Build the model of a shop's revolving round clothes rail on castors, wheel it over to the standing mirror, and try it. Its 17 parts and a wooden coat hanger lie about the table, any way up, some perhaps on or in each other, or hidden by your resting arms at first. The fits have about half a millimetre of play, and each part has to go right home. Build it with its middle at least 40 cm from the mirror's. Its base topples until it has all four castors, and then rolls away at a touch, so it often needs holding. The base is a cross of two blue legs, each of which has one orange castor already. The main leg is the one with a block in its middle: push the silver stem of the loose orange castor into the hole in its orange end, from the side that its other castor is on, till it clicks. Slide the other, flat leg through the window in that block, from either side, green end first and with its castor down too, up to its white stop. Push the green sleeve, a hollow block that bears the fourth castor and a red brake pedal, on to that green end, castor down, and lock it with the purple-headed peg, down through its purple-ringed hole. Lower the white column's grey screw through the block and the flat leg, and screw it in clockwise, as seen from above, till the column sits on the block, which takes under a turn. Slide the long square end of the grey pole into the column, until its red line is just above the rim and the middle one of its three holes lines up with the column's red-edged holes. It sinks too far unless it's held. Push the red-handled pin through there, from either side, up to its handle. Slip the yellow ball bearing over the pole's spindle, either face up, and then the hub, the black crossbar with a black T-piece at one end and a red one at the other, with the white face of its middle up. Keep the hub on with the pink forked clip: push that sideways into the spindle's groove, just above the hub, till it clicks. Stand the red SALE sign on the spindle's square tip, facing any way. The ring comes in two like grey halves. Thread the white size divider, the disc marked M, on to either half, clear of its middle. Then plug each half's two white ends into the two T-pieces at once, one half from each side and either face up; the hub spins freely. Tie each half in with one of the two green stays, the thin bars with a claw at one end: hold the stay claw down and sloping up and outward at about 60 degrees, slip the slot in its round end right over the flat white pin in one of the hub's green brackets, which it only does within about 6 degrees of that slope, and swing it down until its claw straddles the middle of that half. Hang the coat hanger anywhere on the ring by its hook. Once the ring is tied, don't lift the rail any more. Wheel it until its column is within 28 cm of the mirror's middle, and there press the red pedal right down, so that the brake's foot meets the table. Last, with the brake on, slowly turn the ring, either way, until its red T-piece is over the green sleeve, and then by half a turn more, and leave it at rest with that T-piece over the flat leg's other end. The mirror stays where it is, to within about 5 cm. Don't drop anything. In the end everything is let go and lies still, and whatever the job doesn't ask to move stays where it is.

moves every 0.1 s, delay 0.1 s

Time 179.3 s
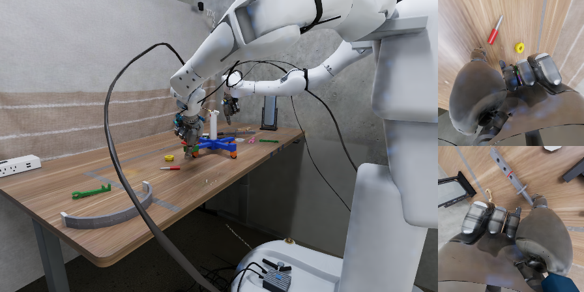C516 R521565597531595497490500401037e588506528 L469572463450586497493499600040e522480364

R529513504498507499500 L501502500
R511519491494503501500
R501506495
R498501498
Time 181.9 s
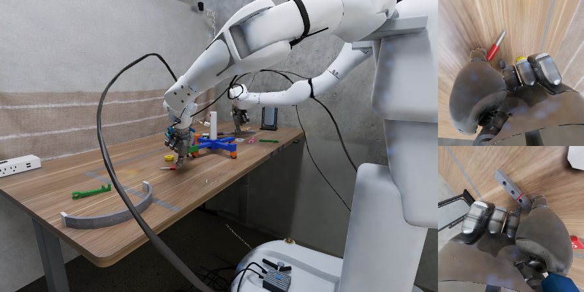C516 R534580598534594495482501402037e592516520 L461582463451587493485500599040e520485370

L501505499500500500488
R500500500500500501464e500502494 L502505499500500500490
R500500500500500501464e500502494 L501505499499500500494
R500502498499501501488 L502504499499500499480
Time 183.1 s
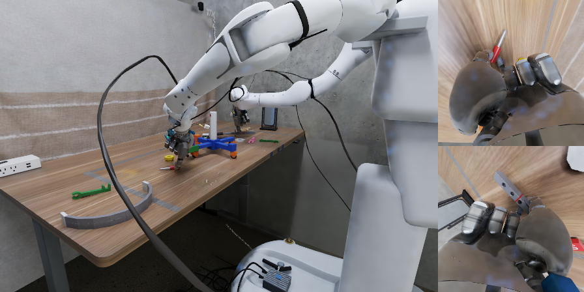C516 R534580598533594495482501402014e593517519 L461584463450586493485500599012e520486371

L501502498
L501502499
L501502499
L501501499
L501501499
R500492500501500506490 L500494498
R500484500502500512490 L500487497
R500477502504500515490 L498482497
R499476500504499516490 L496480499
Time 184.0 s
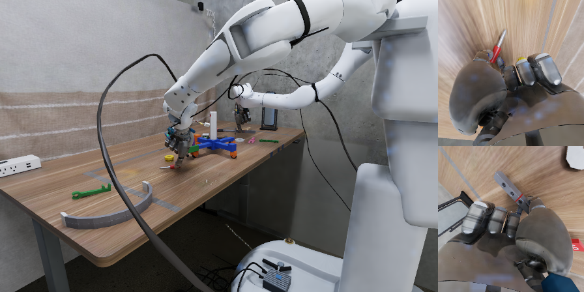C516 R535577598523597495481500402014e598522517 L462582462451587492485500599012e520485370

R500474500504499517490 L496480499
R501473501504500517490e521518482 L497480499
R501482502503500510490e509510485 L497480498
R499494499501500503490 L497480498
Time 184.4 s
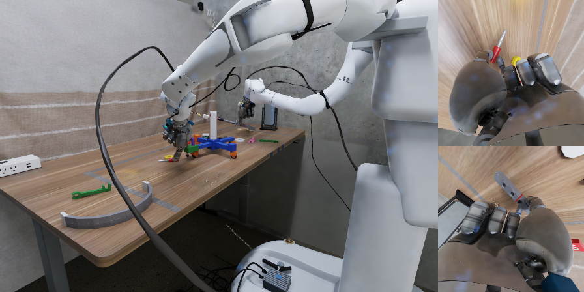C516 R535568599502600500482500402014e607530512 L461575461451587492485500599012e520482368

R498498499 L498486499
R497496500 L499493500
R497496500 L500498500
R497495500
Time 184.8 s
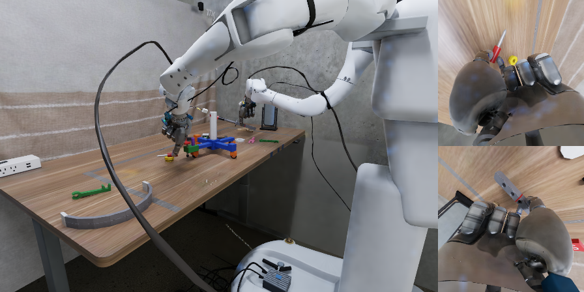C516 R535568598501600499482500402014e607531511 L460571461450586492485500599012e521480367

R497495500
R497496500
R497496500
R497496500
R497496500
R497496500
R497496500
R498497500
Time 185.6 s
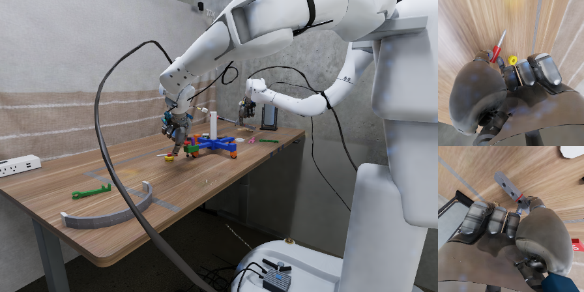C516 R535568598501600500482500402014e607531511 L460570461450587492485500599012e521480367

R498498500
R498498500
R498498500
R498498500
R498498500
R499498500
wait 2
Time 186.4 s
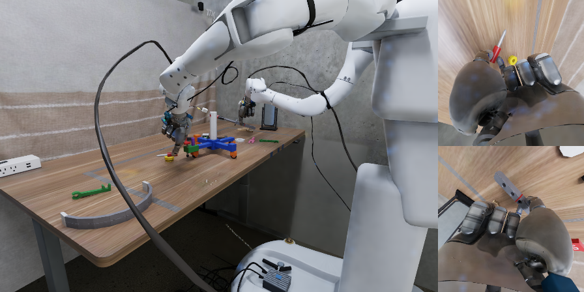C516 R535567598500600500482500402014e607530511 L460570461450586492485500599012e521480367

hold
R499499500e500500500
R496497501501499502490e501501500
R492494502502498504490e503502501
R489492504503497506490e505503503
R486489505504496507490e507503504
R483485505504494508490e508504505
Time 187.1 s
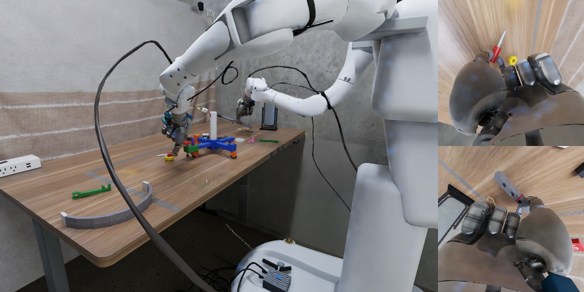C516 R530564599493600503486502401014e608531511 L460570461450586492485500599012e521480367

R480482503505493510490e510504506
R478478502506493511490e511504506
R476476499506492512490e512504507
R473472495506491513490e513504508
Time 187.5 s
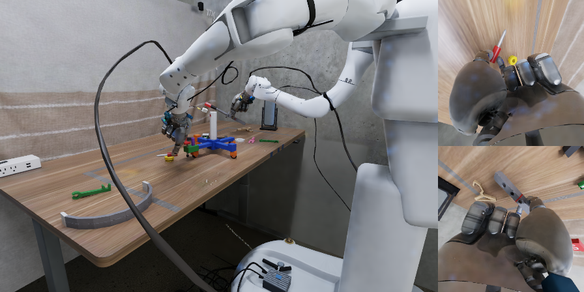C516 R520556599477597508495507400014e612532513 L460570461450586492485500599012e521480367

R472470491506491514490e514504508
R471467486505490515490e515504508
R472465480505490516490e516504508
R474464475504490517490e517504508
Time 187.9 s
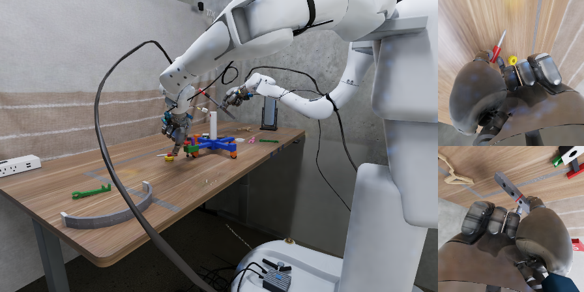C516 R507543594454589509507514401014e617534516 L460570461450586492485500599012e521480367

R476465469503489516490e517504508
R479465465502489516490e518503508
R481465460501489516490e518503508
R485468456499490516490e518503508
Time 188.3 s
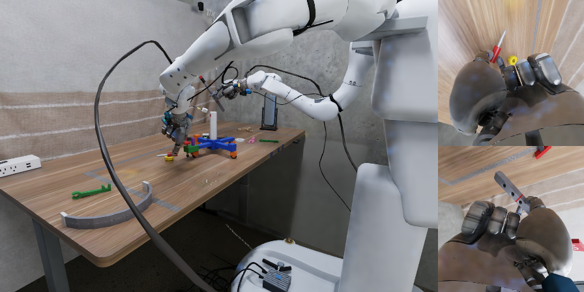C516 R496527581433574502518519403014e624535519 L460570461450587492485500599012e521480367

R489470453497490515490e518502508
R493473452496490514490e518502508
R497476451496490513490e518501508
R501480451495491511490e518501507
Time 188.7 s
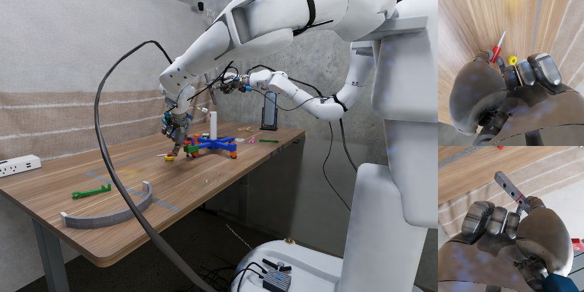C516 R491514561418556488527519406014e630536522 L460570461450587492485500599012e521480367

R504483452493491510490e517500507
R506486454492492508490e516500507
R508490458492493507490e515499506
R509492460492493506490e514499506
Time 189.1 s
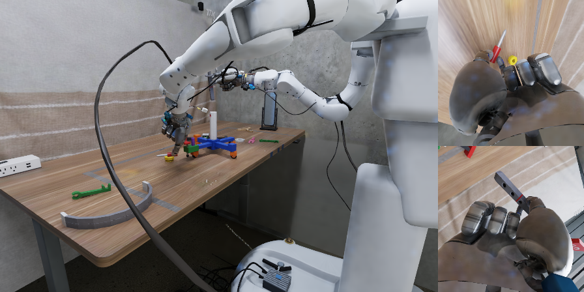C516 R492507542413541472536513408014e636536525 L460570461450587492485500599012e521480367

R510495464492494504490e514499505
R510497469493495503490e512499505
R510499473493496502490e511499504
R509500477494496501490e510499503
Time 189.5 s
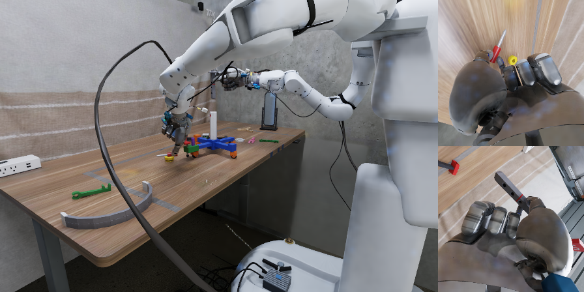C516 R495504528414532461543504410014e641536527 L460570461450587492485500599012e521480367

R508501482495497501490e508499503
R506501488497498501490e506499502
R504502492e504499501
R502502497e502500501
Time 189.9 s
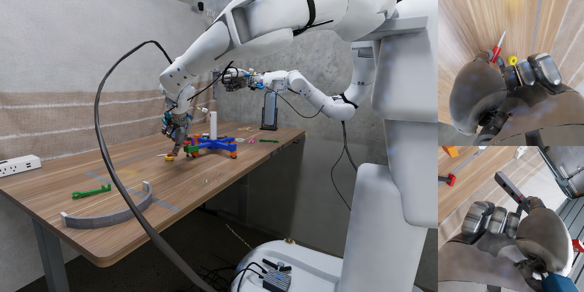C516 R498504522415527456546500411014e644535527 L460570461450587492485500599012e521480367

R501502499
hold
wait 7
R497507496499501499490
R495513491
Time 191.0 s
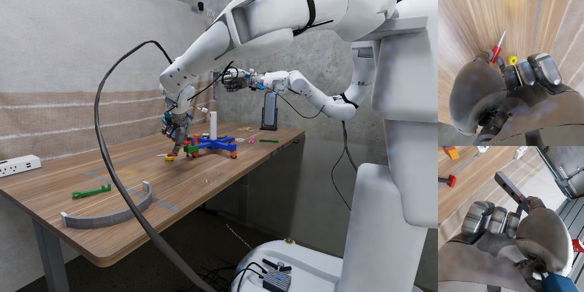C516 R498504521415528456546500411014e644535527 L460570461450587492485500599012e521480367

R493517488499501499490
R494516490499502499490
R496511493
R497509495
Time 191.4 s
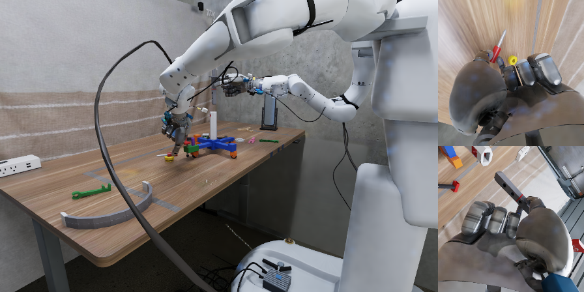C516 R496510517414528457544498410014e643537524 L460570461450587492485500599012e521480367

R498509497
R498510497
R499507498
R499506499
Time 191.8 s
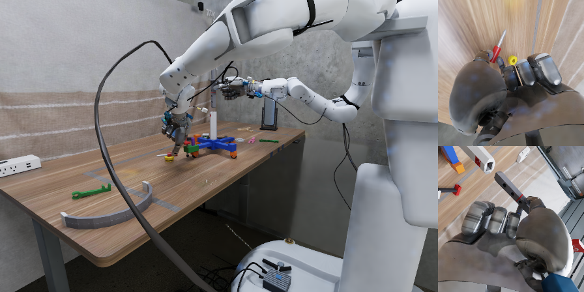C516 R495513516414528457544498410014e643537523 L460570461450587492485500599012e521480367

R499506500
R499508500
R499507500
R500505500
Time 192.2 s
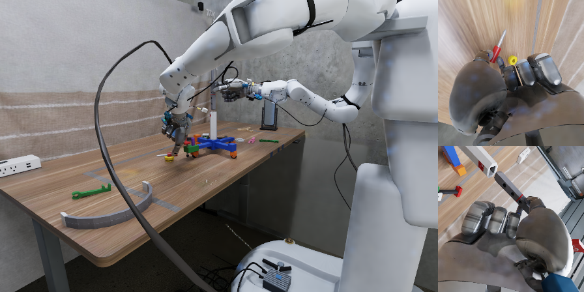C516 R495515516414528457544498410014e644537523 L460570461450587492485500599012e521480367

R500502500
hold
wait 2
R499502501
R500505502501501500490
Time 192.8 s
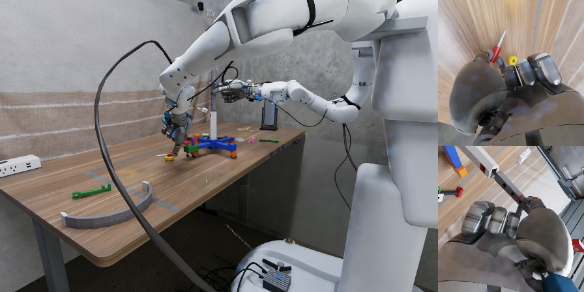C516 R495516516414528457544498410014e644537523 L460570461450587492485500599012e521480367

R500506502
R500508500
R500509501
R500509501
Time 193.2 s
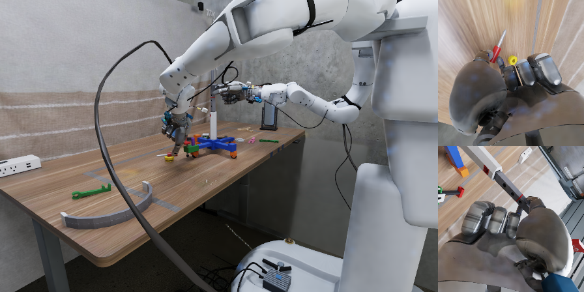C516 R495518516414528458543498410014e645538522 L460570461450587492485500599012e521480367

R500508501
R500508500
R500508500
R500507500
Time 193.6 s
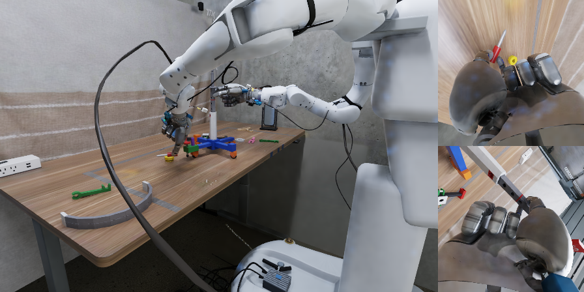C516 R495521516414528458543498410014e645538522 L460570461450587492485500599012e521480367

R500508501
R500508501
R501508501
R501508500
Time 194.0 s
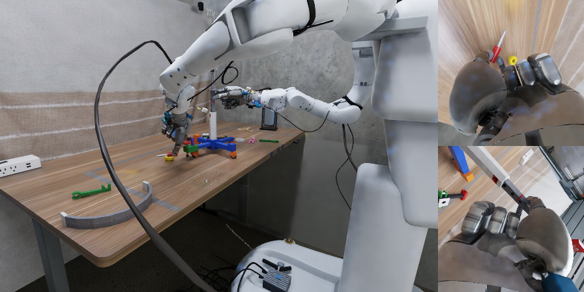C516 R495523516414528458543498410014e646538522 L460570461450587492485500599012e521480367

R500508500
R500508500
R500508501
R500508501
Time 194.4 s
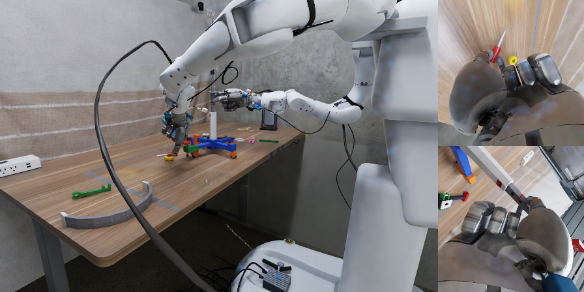C516 R495526516414528458543498410014e647538521 L460570461450587492485500599012e521480367

R500508500
R500508500
R500509500
R501508500
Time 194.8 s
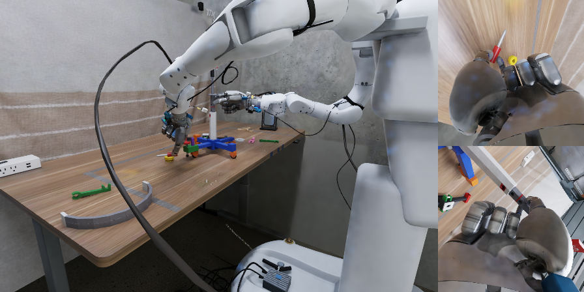C516 R495529516414528458543498410014e647538521 L460570461450587492485500599012e521480367

R501508500
R500508501
R500508501
R500508500
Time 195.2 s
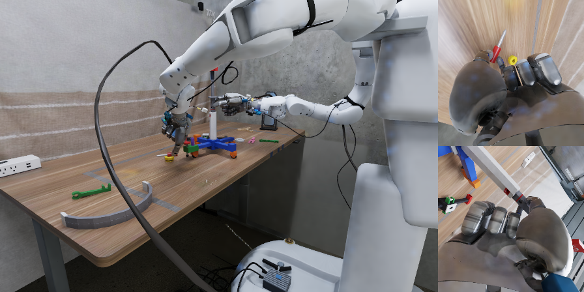C516 R495531516414528458543498410014e648538521 L460570461450587492485500599012e521480367

R500509500
R500508500
R500505500
R500502500
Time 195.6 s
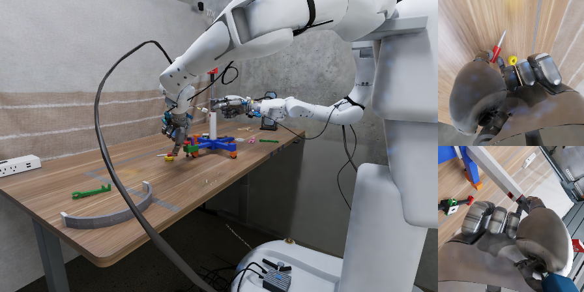C516 R495534516414528458543498410014e648538521 L460570461450587492485500599012e521480367

hold
hold
L502484507512496492492
L504468514523492483492
L499464511526489480492
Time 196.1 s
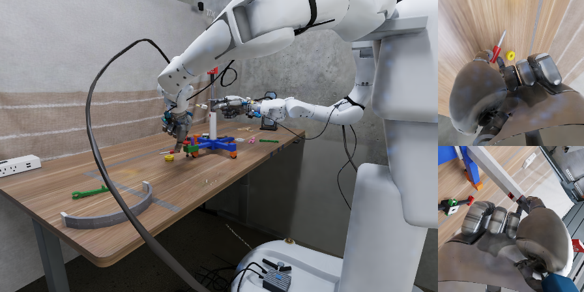C516 R495534516414528458543498410014e648538521 L462566464459591502481490598012e521480366

L499469511525488479492
L501475512524488477492
L503479513524487476492
L504482514522486475492
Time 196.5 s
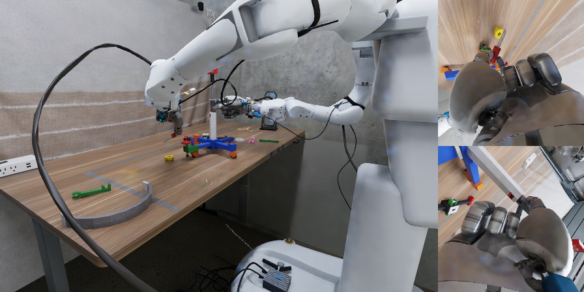C516 R495534516414528458543499410014e648538521 L462551470487593534457464583012e522482365

L506487513520487474492
L508489514519487472492
L508491514518487471492
L510494515517488470492e509518496
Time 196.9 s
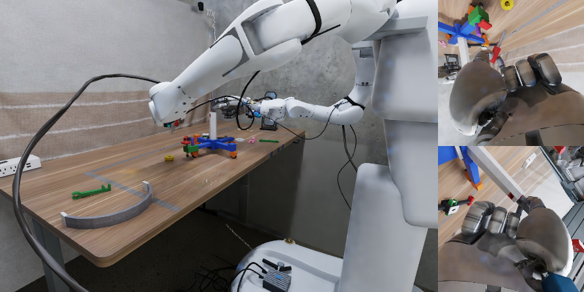C516 R495534516414528458543499410014e648538521 L463541477511578561427464559012e524487365

L511496516516488469492e510517495
L511495517515488469492
L512495517514489468492
L512496517513490468492
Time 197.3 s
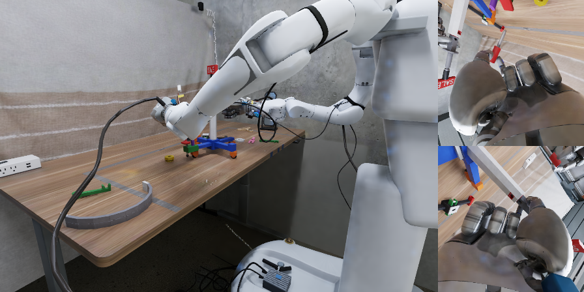C516 R495534516414528458543498410014e648538520 L465537483527551582407491537012e527492363

L513499517511491468492
L512500517511493469492
L512499517511494470492
L511502516509495472492
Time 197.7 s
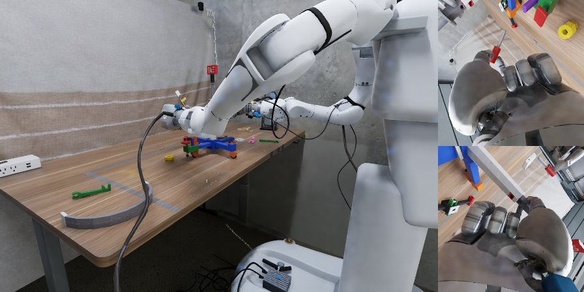C516 R495534516414529458543498410014e648538520 L467535489532521592408530525012e528493362

L511501515508496474492
L508501514508497476492
L507500513508498478492
L506501512507498481492
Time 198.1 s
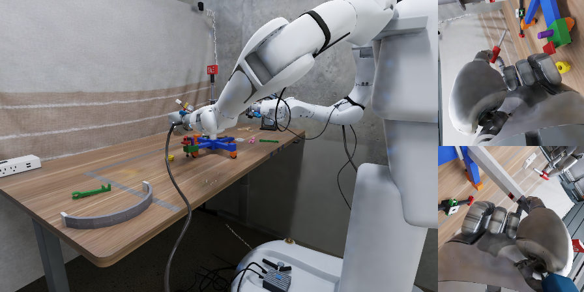C516 R495534516414529458543498410014e648538520 L469536494529498596423559524012e528494363

L506501510506498483492
L506502510506499484492e503508502
L505502509506500485492e503509502
L504502508505499486492
